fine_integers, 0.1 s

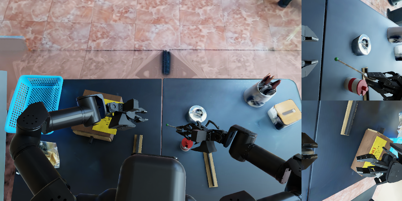R 382 -124 149, 26 81 -53, 91 -2 42, 9. L 440 56 140, 15 -75 -64, -99 -13 -8, 31. Camera 40 -1 1257, 40 2 -92, 8 -100 1
38177,-12404,14899,-15684,-19197,-12775,923,44006,5552,14045,18226,-16586,9344,3139

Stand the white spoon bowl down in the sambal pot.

38163,-12403,14887,-15684,-19199,-12770,0,43566,2686,12060,16395,-17507,9918,3206
